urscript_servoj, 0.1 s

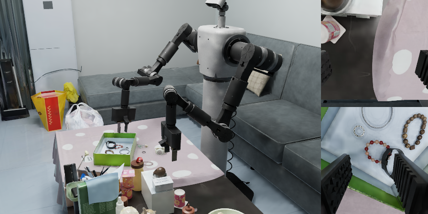R joints -48 96 58 -60 18 89 -74, 595 -71 117, 15 9 -98, 96 24 16, 39. L joints -111 -91 102 -108 -6 129 -16, 483 432 191, -1 -2 -100, 2 -100 2, 80. Camera 984 1680 916, -32 -88 -34, -94 34 0
servoj([-0.8324, 1.6708, 1.0119, -1.0468, 0.3113, 1.5578, -1.2844]) # right
rq_move(131) # right
servoj([-1.9326, -1.5845, 1.7718, -1.8914, -0.0994, 2.2478, -0.2730]) # left
rq_move(0) # left

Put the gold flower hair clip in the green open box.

servoj([-0.8363, 1.6610, 0.9540, -1.1726, 0.3574, 1.6831, -1.3474]) # right
rq_move(130) # right
